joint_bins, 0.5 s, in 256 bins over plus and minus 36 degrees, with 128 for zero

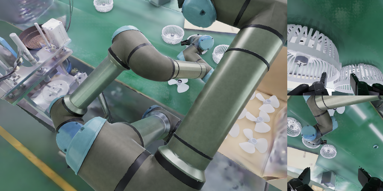R joints 54 -128 101 -95 -70 -39, 379 -229 514, 60 -1 -80, -13 98 -11, 87. L joints 31 -34 67 -151 -47 -56, 714 -344 66, 77 7 -64, -14 99 -6, 48. Camera -210 -40 864, 53 -1 -85, 0 -100 1

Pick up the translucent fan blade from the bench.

128 128 128 128 128 128 254 128 121 127 135 128 128 139
